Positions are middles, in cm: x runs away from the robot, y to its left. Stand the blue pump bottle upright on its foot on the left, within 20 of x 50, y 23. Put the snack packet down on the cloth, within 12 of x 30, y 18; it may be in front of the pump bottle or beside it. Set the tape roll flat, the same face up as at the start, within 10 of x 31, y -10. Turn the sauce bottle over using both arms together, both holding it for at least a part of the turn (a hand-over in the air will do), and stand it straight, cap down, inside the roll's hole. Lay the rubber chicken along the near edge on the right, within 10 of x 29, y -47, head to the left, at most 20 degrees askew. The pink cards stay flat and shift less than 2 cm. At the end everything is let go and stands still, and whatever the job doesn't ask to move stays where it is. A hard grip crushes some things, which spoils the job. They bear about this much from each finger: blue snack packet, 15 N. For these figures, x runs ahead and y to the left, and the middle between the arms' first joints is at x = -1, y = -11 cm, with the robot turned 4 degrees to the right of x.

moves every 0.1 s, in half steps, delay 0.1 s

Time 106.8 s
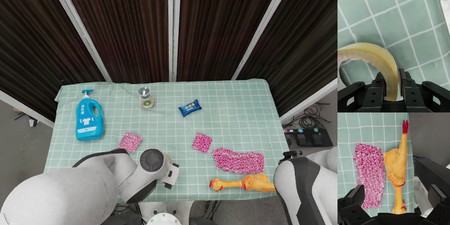C564 R596663264500600501498501400085e539560166 L484714272498600499464498407015e442559226

L511512503502498496490
L508512502
L506512501
L503508501
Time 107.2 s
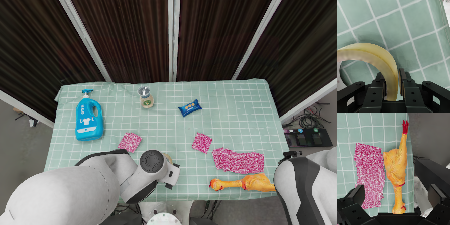C564 R596663264500600501498500400085e539560166 L485715272500600500465500406015e443559227

hold
L502498503
hold
L502498503500500500531
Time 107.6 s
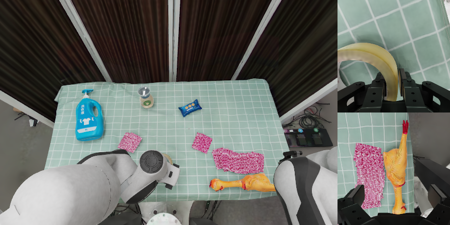C564 R596663264500600501498500400085e539560166 L485716272500600500465500406015e443559228

L501496502500500500531
L501496502500500500531
L499496498500500500521
L498496497500500500509
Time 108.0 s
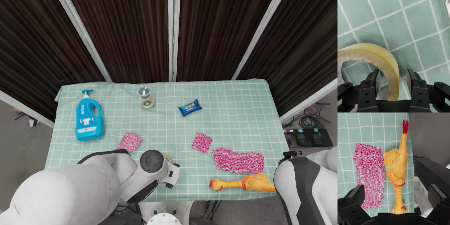C564 R596663264500600501498500400085e539560166 L486716272500600500465500406046e443559228

L498496497
L498486497
L498478497
L498448497
L496418498
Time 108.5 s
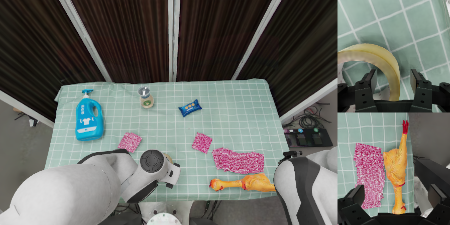C564 R596663264500600501498500400085e539560166 L487715272501600500467500406046e442559226

L499398513501498502526
L501388528501496502526
L509406549501492502524
L518428562500488500512
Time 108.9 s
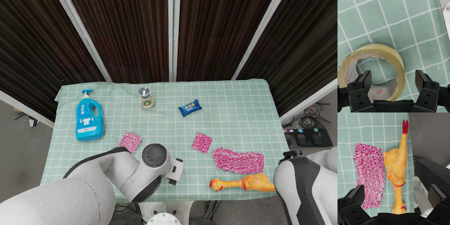C564 R596663264500600501498501400085e539560166 L489703276500600500470500405071e439556219

L522452564497486499500
L528474570497480499500
L532488574496478500500
L537500581494478502500
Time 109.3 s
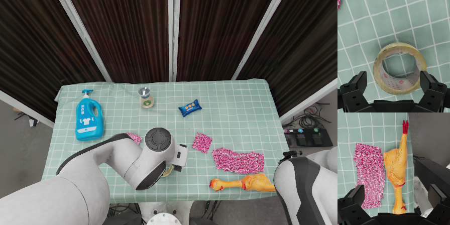C564 R596663264500600501498501400085e539560166 L494695287501600502478503403072e438556218

L528508563495484503500
L528512567495484503500
L529510572495482503500
L530506573495482503500
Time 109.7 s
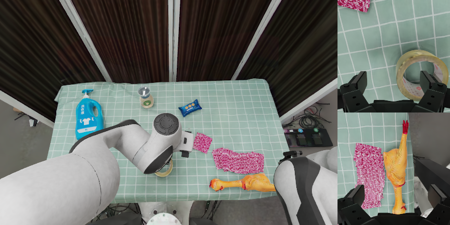C564 R596663264500600501498501400085e539560166 L499695297501600502487502401072e441559227

L533506583495480503500
L537506588495478503500
L539508591495476503500
L529508569497484502500
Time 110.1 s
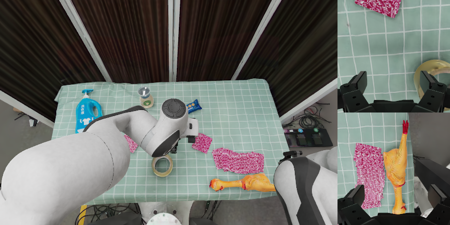C564 R596663264500600501498501400085e539560166 L504695309501600501498501400072e444562235

L532512570497484502500
L535512570497482502500
L538510580497478502500
L533506564498484504500
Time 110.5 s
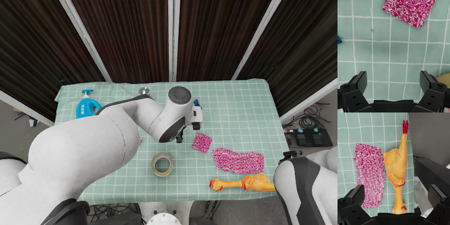C564 R596663264500600501498501400085e539560166 L509697320501600501508501400072e448567243

L534508569498484504500
L536512572497482502500
L540512581497478502500
L533510567497482502500
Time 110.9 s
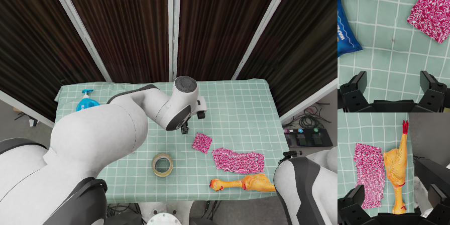C564 R596663264500600501498501400085e539560166 L513698330501600501518501402072e451573250

L535512570497482502500
L537514574497480502500
L540512579497478502500
L536510569497482502500
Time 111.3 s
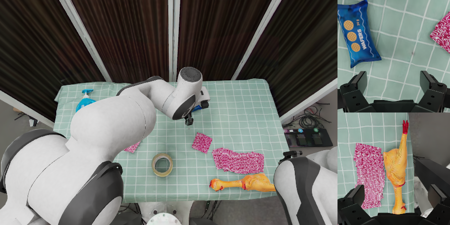C564 R596663264500600501498501400085e539560166 L517701341500600501528501404072e455581256

L534510561498484501500
L530508552498486501500
L528504544498488501500
L523502537496490500500
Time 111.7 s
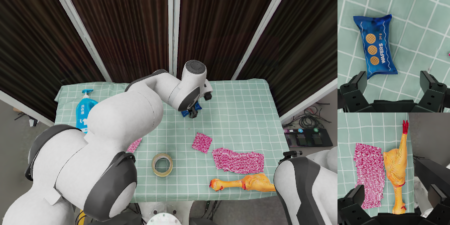C564 R596663264500600501498501400085e539560166 L521703349500600501536501407072e459588261

L520498532496492500500
L518496524497494499500
L516494521497494499500
L515494516497494499500
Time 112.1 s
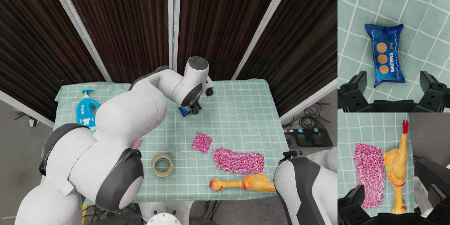C564 R596663264500600501498501400085e539560166 L523705354499600501539501408072e461593264

L514494515497494499500
L515494516497494499500
L513494513497496499500
L513492509
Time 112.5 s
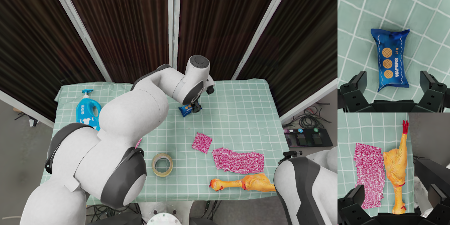C564 R596663264500600501498501400085e539560166 L524705356499600501541502409072e462595265

L509492504
L507490500
L506490498
L506488498
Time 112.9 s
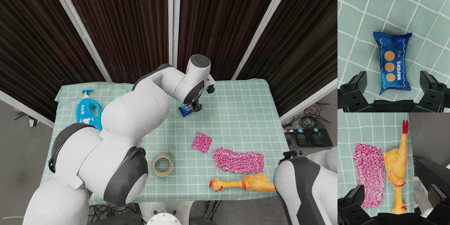C564 R596663264500600501498501400085e539560166 L524705357499600501541502409072e462596265

L506490498
L506494498
L503498498
hold
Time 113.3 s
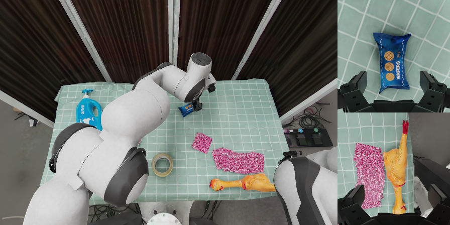C564 R596663264500600501498501400085e539560166 L525704357499600500542501409072e462596265

hold
hold
hold
hold
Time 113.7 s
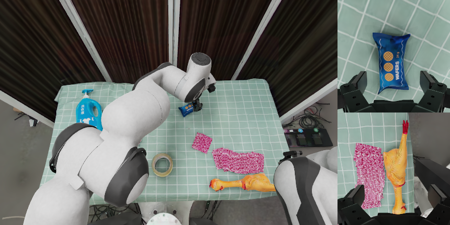C564 R596663264500600501498501400085e539560166 L525704356499600500543500409072e462597266

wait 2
L500504500
L500510500499500498500
L500516500
L499522503
L499520503
L500520504
L502520506
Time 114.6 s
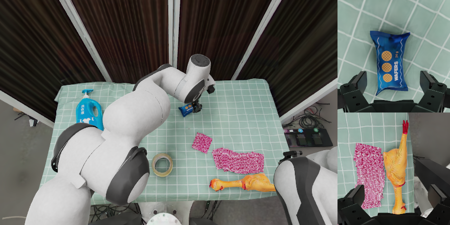C564 R596663264500600501498501400085e539560166 L524707356499600498543499410072e463598266

L503520508
L504522510503500498500
L504522510
L504524510
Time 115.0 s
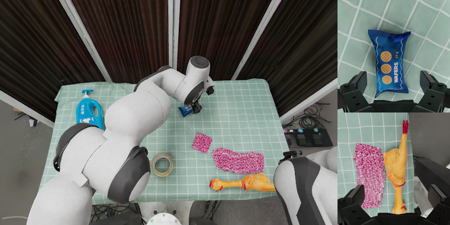C564 R596663264500600501498501400085e539560166 L524710356498600498543499410072e463599267

L504524510
L504522510503498498500
L504522510
L505522511
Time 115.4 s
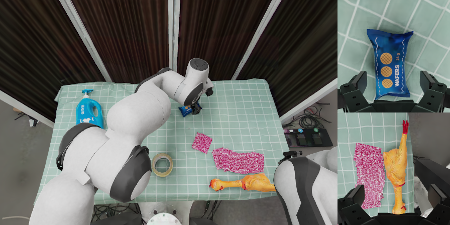C564 R596663264500600501498501400085e539560166 L524713356498600498543499410072e463601267

L506518510
L506520510
L505520508
L505522508
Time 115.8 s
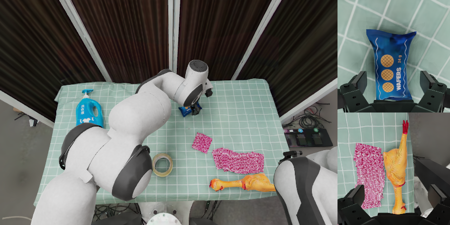C564 R596663264500600501498501400085e539560166 L524716356498600498543499410072e464602268

L505522508
L505520508503496498500
L505514508
L505508508
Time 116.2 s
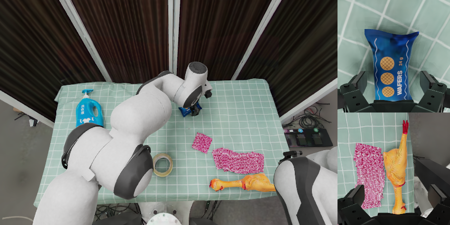C564 R596663264500600501498501400085e539560166 L524718356498600497544498410072e464604269

L507504507
L507502507
L506502506
L504502502
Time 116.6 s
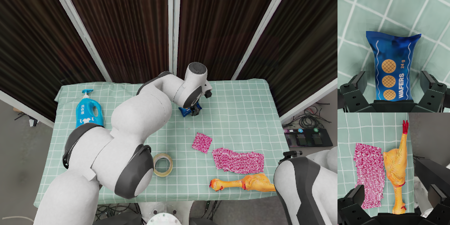C564 R596663264500600501498501400085e539560166 L524719357499600499544499410072e464604269

hold
hold
hold
hold
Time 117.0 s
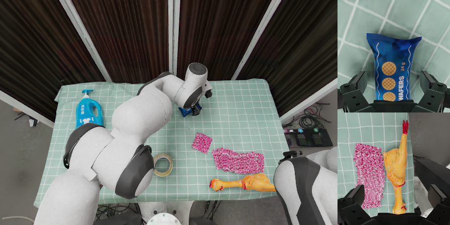C564 R596663264500600501498501400085e539560166 L525719357499600499545500411072e464604269

hold
L498500501500502500482
L500500500500502500482
L500498500500502500484
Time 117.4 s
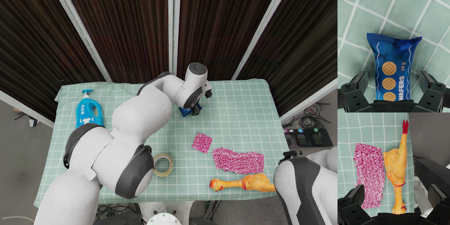C564 R596663264500600501498501400085e539560166 L525719357499600499545500411056e464604269

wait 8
L499490498
L499480498
L489458493
L480438487
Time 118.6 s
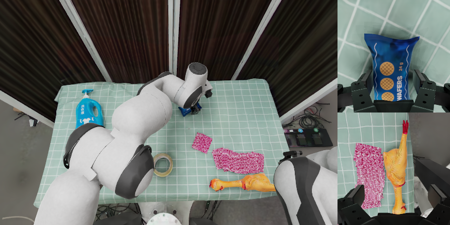C564 R596663264500600501498501400085e539560166 L525718358500600500545500411054e464603268

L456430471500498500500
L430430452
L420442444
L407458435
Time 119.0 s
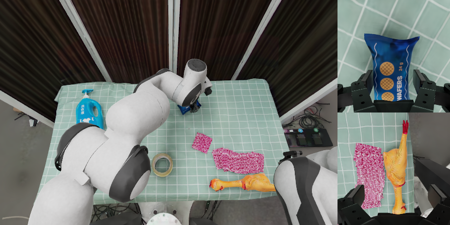C564 R596663264500600501498501400085e539560166 L521711356500600501545501411054e461597266

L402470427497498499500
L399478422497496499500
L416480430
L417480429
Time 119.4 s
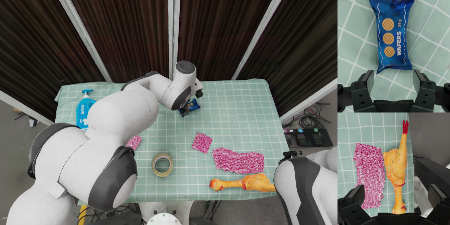C564 R596663264500600501498501400085e539560166 L509709350499600500547501412054e456587262

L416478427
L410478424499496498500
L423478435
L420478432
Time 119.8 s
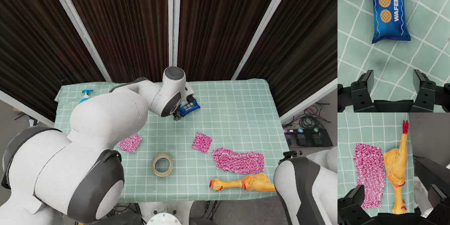C564 R596663264500600501498501400085e539560166 L499708343498600500548501412054e452580258

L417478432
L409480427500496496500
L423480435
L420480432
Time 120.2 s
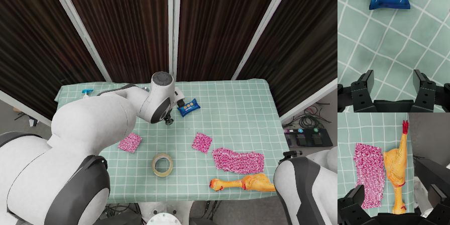C564 R596663264500600501498501400085e539560166 L488708337498600500549500413054e447574253

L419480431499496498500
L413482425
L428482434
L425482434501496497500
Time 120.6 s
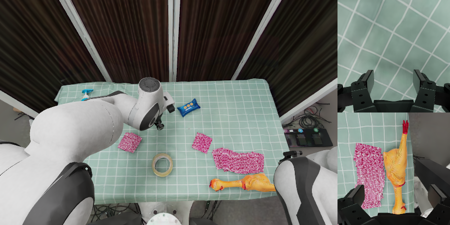C564 R596663264500600501498501400085e539560166 L478707330498600499550500413054e443570249

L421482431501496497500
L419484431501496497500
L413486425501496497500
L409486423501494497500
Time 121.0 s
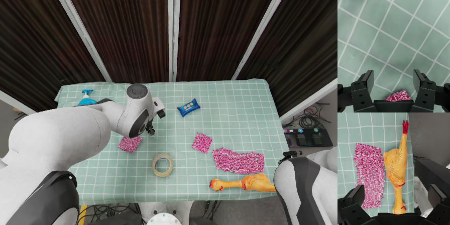C564 R596663264500600501498501400085e539560166 L467707324498600499551500414054e439566244

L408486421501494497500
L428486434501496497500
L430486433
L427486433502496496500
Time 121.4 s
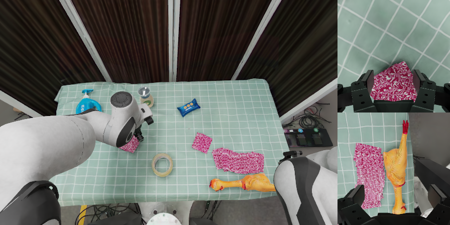C564 R596663264500600501498501400085e539560166 L456707317498600499552500415054e435562239

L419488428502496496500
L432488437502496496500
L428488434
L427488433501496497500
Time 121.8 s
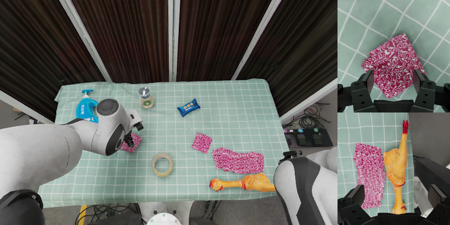C564 R596663264500600501498501400085e539560166 L446708310498600499553500415054e432560235

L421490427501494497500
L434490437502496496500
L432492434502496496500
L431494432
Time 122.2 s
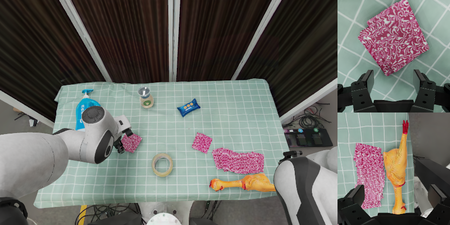C564 R596663264500600501498501400085e539560166 L435709304498600498554500416054e429559231

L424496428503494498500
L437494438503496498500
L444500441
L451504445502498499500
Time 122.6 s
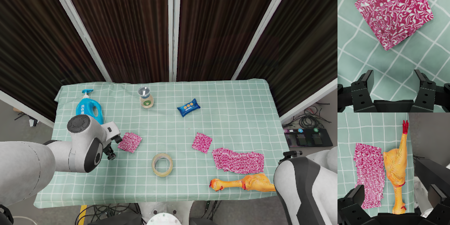C564 R596663264500600501498501400085e539560166 L425710297499600499556500417054e426558229

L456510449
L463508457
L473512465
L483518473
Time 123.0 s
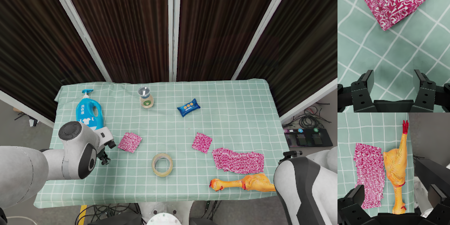C564 R596663264500600501498501400085e539560166 L420712293499600499557500418054e425558229

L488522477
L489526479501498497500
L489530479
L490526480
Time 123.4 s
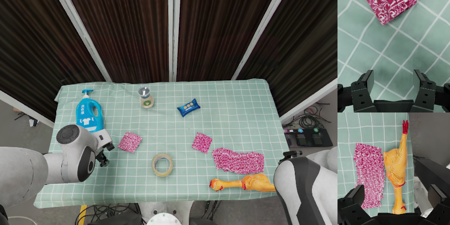C564 R596663264500600501498501400085e539560166 L419714292499600500557500418054e425558230

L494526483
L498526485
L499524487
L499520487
